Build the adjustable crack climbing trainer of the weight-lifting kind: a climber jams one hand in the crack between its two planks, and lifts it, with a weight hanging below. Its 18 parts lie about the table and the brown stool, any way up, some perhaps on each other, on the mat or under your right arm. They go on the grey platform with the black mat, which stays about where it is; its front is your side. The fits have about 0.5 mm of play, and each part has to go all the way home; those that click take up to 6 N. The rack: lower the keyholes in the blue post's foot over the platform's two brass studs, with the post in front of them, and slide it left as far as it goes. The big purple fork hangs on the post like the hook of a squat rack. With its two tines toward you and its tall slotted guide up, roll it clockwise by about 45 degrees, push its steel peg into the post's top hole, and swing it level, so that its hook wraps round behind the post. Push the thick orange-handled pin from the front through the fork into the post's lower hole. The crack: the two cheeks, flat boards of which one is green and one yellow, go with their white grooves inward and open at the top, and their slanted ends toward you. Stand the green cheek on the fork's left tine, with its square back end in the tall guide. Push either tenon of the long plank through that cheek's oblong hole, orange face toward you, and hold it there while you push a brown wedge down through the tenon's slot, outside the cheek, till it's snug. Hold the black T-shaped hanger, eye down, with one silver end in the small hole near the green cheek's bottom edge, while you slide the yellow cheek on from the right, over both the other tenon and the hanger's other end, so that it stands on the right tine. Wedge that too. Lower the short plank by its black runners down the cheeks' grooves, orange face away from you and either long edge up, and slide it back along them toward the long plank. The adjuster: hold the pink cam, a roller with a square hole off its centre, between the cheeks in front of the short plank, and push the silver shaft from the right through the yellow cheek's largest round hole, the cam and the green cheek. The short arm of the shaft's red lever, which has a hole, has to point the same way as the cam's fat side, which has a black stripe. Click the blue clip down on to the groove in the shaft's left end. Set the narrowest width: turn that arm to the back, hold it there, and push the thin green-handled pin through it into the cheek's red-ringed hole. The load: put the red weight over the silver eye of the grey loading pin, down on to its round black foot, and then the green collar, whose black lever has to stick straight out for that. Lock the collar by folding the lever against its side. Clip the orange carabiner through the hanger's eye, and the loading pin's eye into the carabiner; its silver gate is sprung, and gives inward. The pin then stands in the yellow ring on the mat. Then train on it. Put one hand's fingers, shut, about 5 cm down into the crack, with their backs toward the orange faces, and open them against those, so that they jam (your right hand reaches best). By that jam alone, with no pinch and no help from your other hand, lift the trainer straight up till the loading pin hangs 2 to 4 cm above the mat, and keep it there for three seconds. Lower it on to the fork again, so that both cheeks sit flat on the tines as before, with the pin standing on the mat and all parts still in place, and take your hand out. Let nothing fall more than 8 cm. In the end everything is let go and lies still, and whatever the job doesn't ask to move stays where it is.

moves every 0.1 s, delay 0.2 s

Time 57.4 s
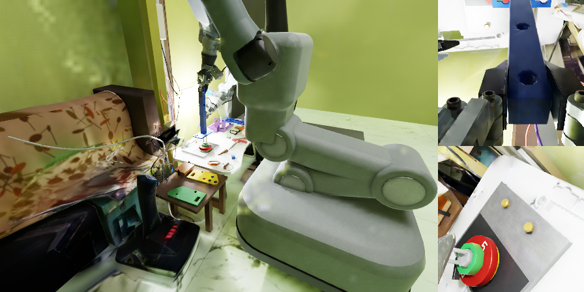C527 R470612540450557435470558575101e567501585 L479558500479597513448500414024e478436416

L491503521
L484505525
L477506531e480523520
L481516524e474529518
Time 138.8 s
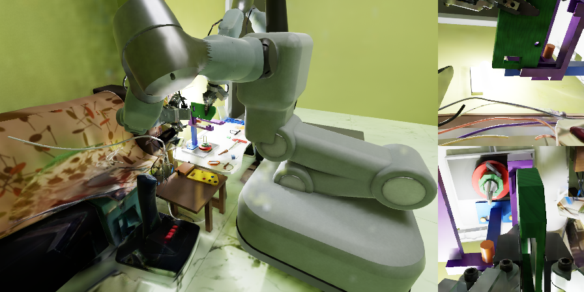C527 R485581493477596514447500415010e529460553 L468565466536524590502596474101e481501331

R499510501e493512504
R499506501e495511505
R500504500
R499503501
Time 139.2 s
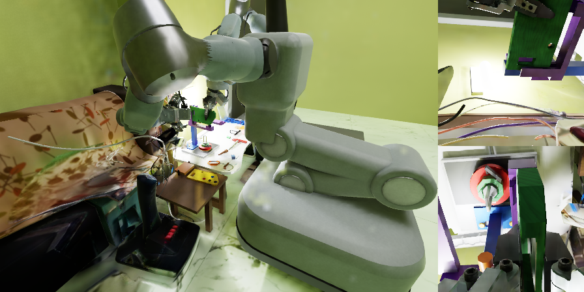C527 R485585493477596514447500415010e526462553 L468565466536524590502596474101e481501331

R499503501
R499504501
R499504501
R499504501e497509504
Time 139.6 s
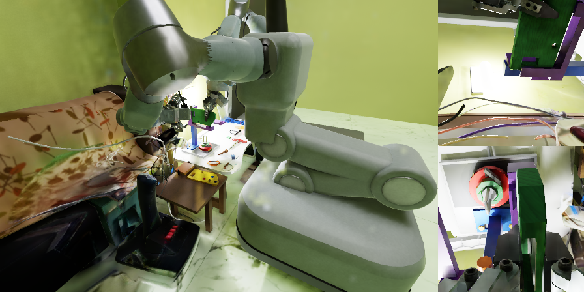C527 R485586493477596514447500415010e525464554 L468565466536524590502596474101e481501331

R498504501e497511505
R499504500
R498504501
R498503501
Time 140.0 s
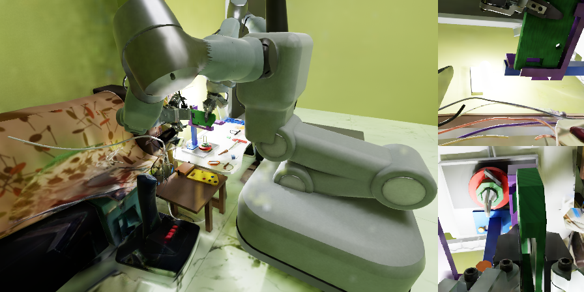C527 R485588493477596514447500415010e524467555 L468565466536524590502596474101e481501331

R498502501
hold
Re499505503
Re499505503
hold
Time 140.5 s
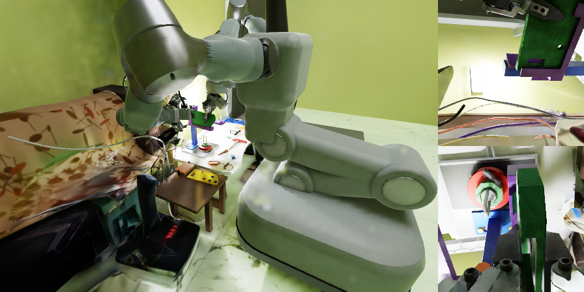C527 R484589493477596514447500415010e523468555 L468565466536524590502596474101e481501331

hold
hold
R499501501500500500514 L506511498496497494460
R499501501500500500514 L512522495492494488460
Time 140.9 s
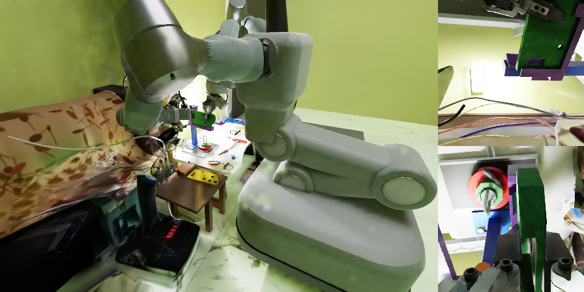C527 R484589493477596514447500415010e523469556 L468565466536524590502596474101e481500331

R501495500500500500512 L520529493489493485460e490473511
R503489499 L521529493489492485460e489475512
R505476497 L522528493490493485469
R507468496 L522528493490493485481
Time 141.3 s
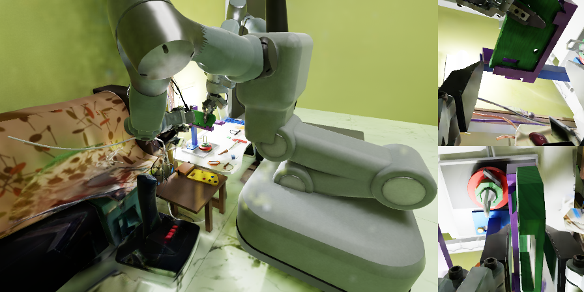C527 R485588493477596514447500415022e524468556 L471573465531528591520591465055e479494333

R506464495 L520528493490493486493
R507464495 L520528493490493485500
R511480505493505500519 L520527493490492485500e492500505
R516497514487510499519 L520526494490492486500e493503504
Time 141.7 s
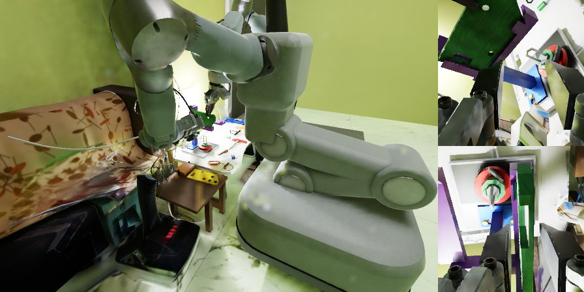C527 R488576491478596514447500415023e531464558 L478585462527535590542579456031e476491336

R522507520484512496513 L521527493490493486500
R523508519484511496500 L520526494491493485500
R521508519484512497500e563529533 L520526494491492485500
R521509517484513497500 L519525495491492486500
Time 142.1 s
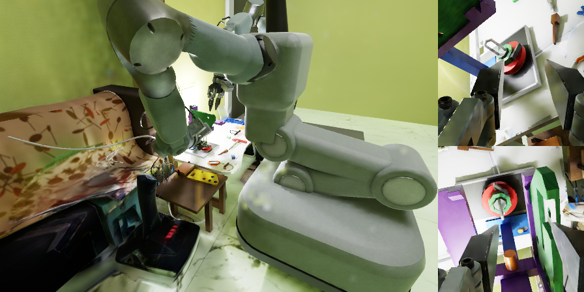C527 R494574496480598499437487424041e549469571 L485596459524543587563562452031e475494336

R521509518485513498500 L519525495491492486500
R521509517484513498500 L518525495491492486500
R521510517484513498500 L519525494491492485500
R519510517485513498500 L518525495491492485500
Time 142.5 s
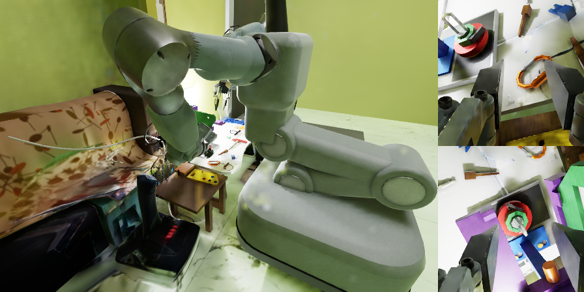C527 R502577504481596481424473440041e576483581 L492608456523550583579541454031e477502333

R519511516485513499500 L516526494491492486500
R518511517485514499500 L516526495491492486500
R518511517485515499500 L517526494491492486500
R517511518485515500500 L516525495491491486500
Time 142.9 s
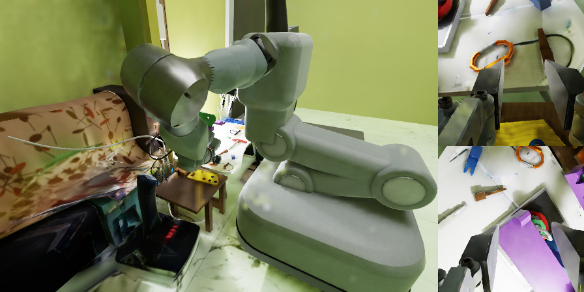C527 R509581510478591464415464462041e604499580 L499619454525556579590517460031e484513329

R518512518485515500500 L509515497495495492500
R518512518486515500500 L503504500
R510508511492509500500
R509507509493508500500
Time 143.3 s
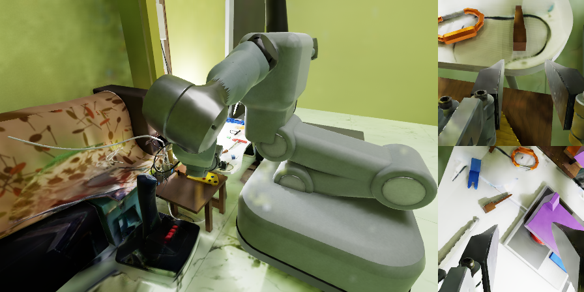C527 R516585517469581451410458488041e627514568 L504627452527560576594499467031e491522327

R510507510492509500500
R511508512491511500500
R506505507495506500500
R505504505496505500500
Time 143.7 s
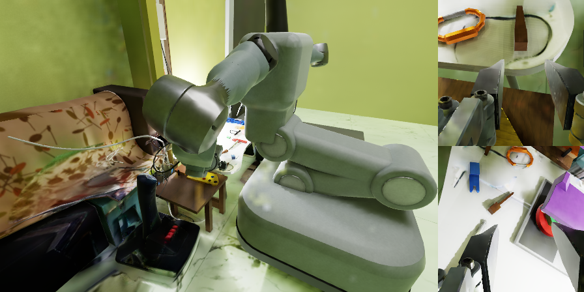C527 R520588521462576447410457504041e638520559 L504626452527560576594499467031e491522327

R505503505496505500500
R506504506496505500500
R505504505496504500500
R505504504496504500500
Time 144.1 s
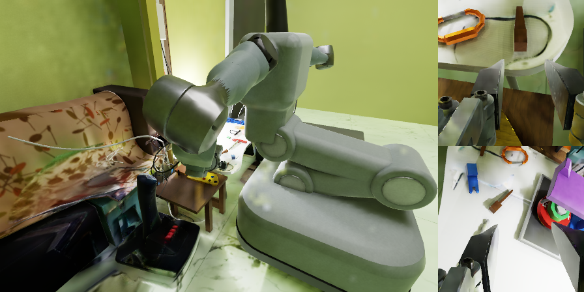C527 R522589524458572446410458513041e642522553 L504626452527560576594499467031e491522327

R505503504497504500500
R504503504497504500500
R503502503497504500500
R502502502
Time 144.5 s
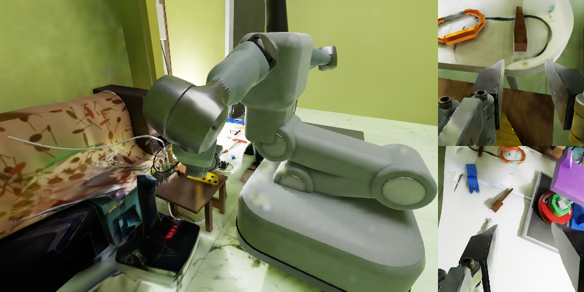C527 R524591525455570445411458520041e645523550 L504626452527560576594499467031e491522327

hold
hold
hold
R507505507495507501500
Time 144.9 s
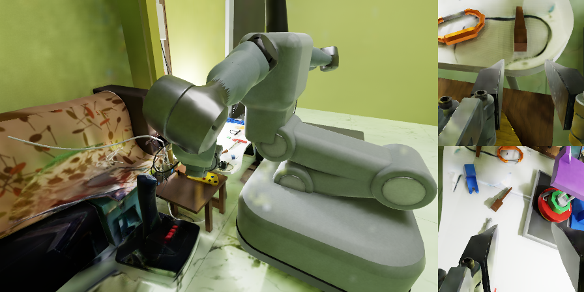C527 R524591526453569445412459523041e647523547 L504626452527560576594499467031e491522327

R513509514490513502500
R517513518488517501500
R517513518489517501500
R517513518490518501500
R517514518490518500500
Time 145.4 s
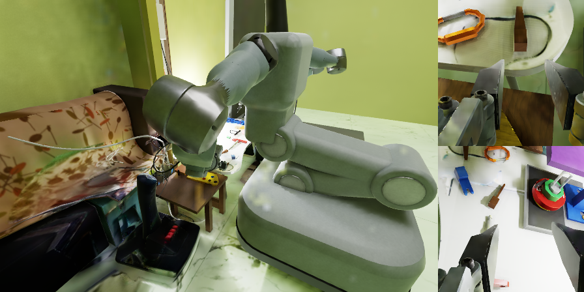C527 R529594531442560446419461543041e652525537 L504626452527560576594499467031e491522327

R517514517490517500500
R517514517490518501500
R517514517491519501500e508509464
R517514517492518501500e506510464
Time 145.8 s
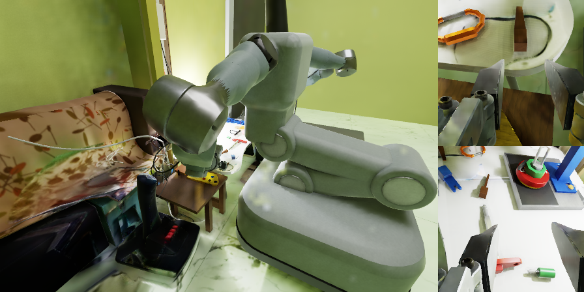C527 R535599538428552454433467567041e657526524 L504626452527560576594499467031e491522327

R515513517492518501500
R515513518492519501500
R516515517492519500500
R517516516493519500500
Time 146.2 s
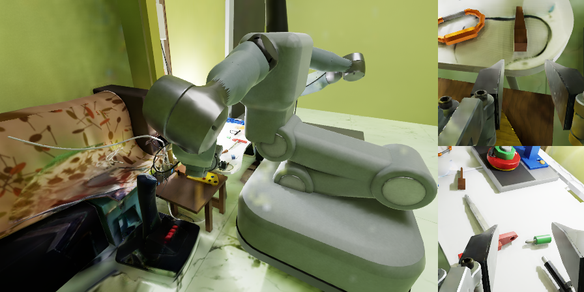C527 R542604545417546469454475585041e660529510 L504626452527560576594499467031e491522327

R517515516494519500500e499508467
R517515515494519500500e498508467
R515514516494519500500
R515515516494519500500
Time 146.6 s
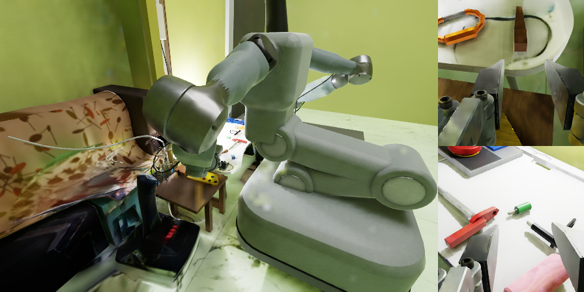C527 R548610552411544488479484596041e660531498 L504626452527560576594499467031e491522327

R515516516495519500500
R515516516495519500500
R515516515495519499500
R515516515496519499500
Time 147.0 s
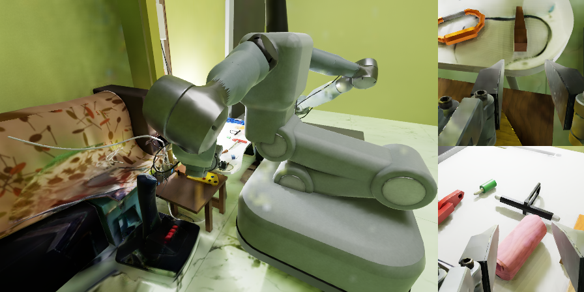C527 R555616559411544510507491599041e659533486 L504626452527560576594499467031e491522327

R512514513497518499500e498497487
R509512511497515499500e501493495
R508510506497511499500
R504505503499506500500
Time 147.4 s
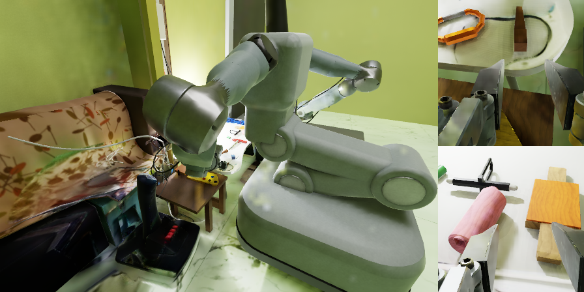C527 R561623565417547531533496594041e657533478 L504626452527560576594499467031e491522327

R503504503499505500500e503493506
R503505505499506500500e505491511
R503506502499505499500
R502505501499504500500
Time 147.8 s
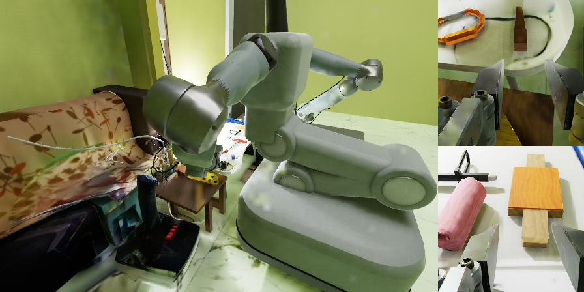C527 R564625568422548539544498590041e658532478 L504626452527560576594499467031e491522327

R502503502499504500500
R502504503499504500500e504493509
R502503503499504500500e505491513
R501504501499503499500
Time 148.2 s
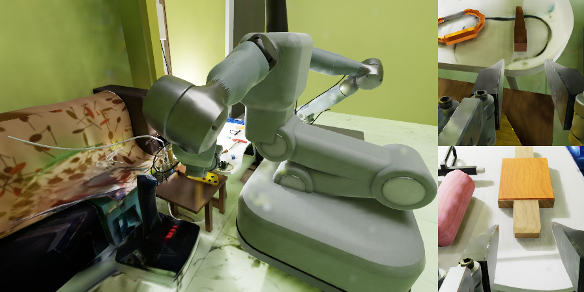C527 R565627569425549544550498587041e658531478 L504626452527560576594499467031e491522327

hold
hold
hold
hold
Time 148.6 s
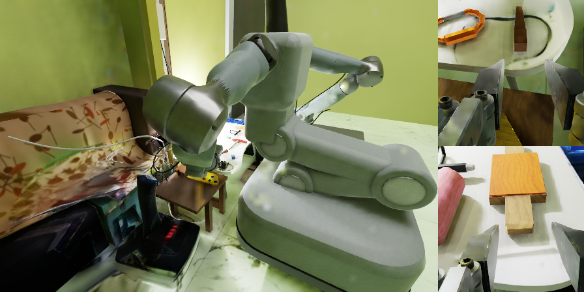C527 R566628570427550546553499585041e659529481 L504626452527560576594499467031e492523327

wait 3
R490507505 L503509512
R479514511 L507518523499501500500
R480512510 L505514522
R485509509e499512517 L501510516
R488510509e499511518 L503511513
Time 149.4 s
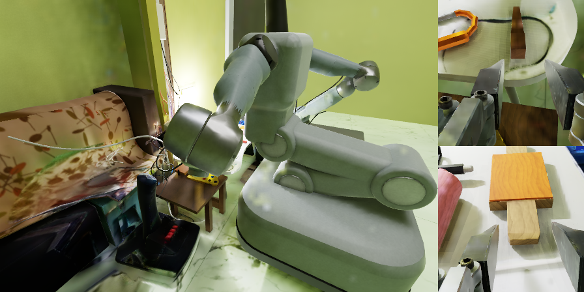C527 R561631572427550546553499585041e658534484 L506631457528560575594499466031e498534327

R489508507 L503509510
R493506504 L502506507
R498503502499500500460 L500504503500500500470
R500501501500499500460 L500501501500500500470
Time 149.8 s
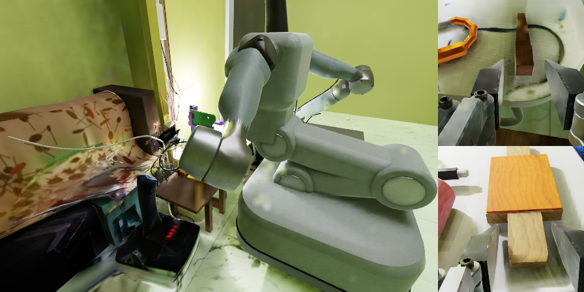C527 R556635575427550546553499585041e657538488 L508634463528560575594499466031e502543329

R500501501500499500471 L499500499500500500481
R501501501500500499475 L500500499500500500488
R501501501500500499475 L500500499500500500488
R501500501500500500475 L500500499500500500488
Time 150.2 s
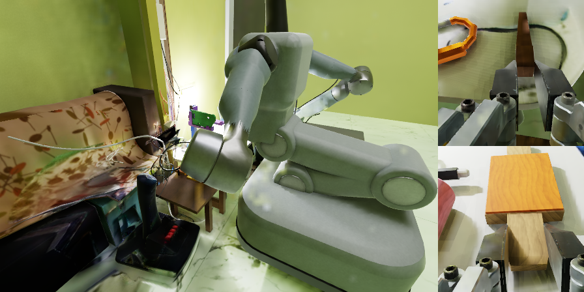C527 R555635575426550546553499585026e657539489 L508635463528560575594499466013e502544329

R502497501 L500497499
R502493501 L500493499
R501482501 L499483500
R499474500 L500475500
